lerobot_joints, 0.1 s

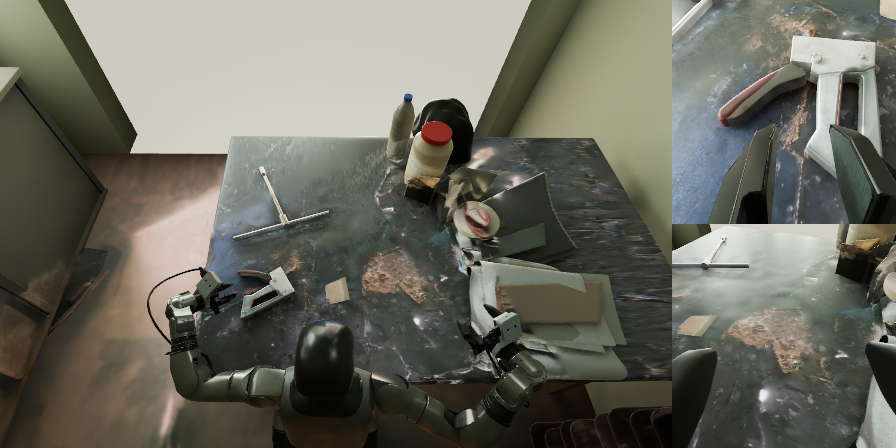R joints 45 -69 -102 5 55 50 84, 163 -346 231, 85 46 -26, 47 -88 -3, 82. L joints -5 75 28 12 -39 24 -75, 276 284 86, 58 -65 -50, -75 -66 -2, 29. Camera -165 3 1080, 57 -1 -82, 2 -100 3
{"right_j1.pos": 45.2, "right_j2.pos": -69.3, "right_j3.pos": -101.5, "right_j4.pos": 4.7, "right_j5.pos": 55.2, "right_j6.pos": 49.5, "right_j7.pos": 83.9, "right_grip.pos": 100, "left_j1.pos": -4.6, "left_j2.pos": 75.3, "left_j3.pos": 27.7, "left_j4.pos": 12.0, "left_j5.pos": -39.1, "left_j6.pos": 24.0, "left_j7.pos": -75.5, "left_grip.pos": 35}

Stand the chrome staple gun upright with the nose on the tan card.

{"right_j1.pos": 45.2, "right_j2.pos": -69.3, "right_j3.pos": -101.5, "right_j4.pos": 4.7, "right_j5.pos": 55.2, "right_j6.pos": 49.5, "right_j7.pos": 83.9, "right_grip.pos": 100, "left_j1.pos": -13.0, "left_j2.pos": 80.8, "left_j3.pos": 13.0, "left_j4.pos": 13.0, "left_j5.pos": -38.8, "left_j6.pos": 23.9, "left_j7.pos": -73.4, "left_grip.pos": 33}
